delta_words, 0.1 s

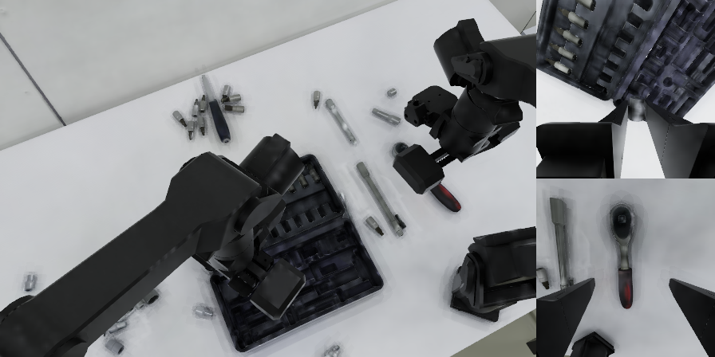R 267 658 332, 1 100 -2, 84 0 55, 86. L -47 634 167, -1 100 -1, 80 0 -60, 15. Camera 703, 0 90 43, 100 0 0

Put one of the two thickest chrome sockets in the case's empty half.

R tipaway 0 L right 30 down 11 near 30 cw 16 close 15
